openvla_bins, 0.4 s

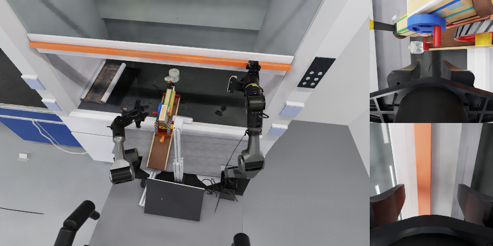R 280 -229 887, 11 -72 68, -1 69 73, 71. L -223 -74 1177, 47 -36 80, -10 88 46, 37. Camera 1108, 1 -58 -82

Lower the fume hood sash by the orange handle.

128 128 128 128 128 128 207 129 129 126 129 130 129 112
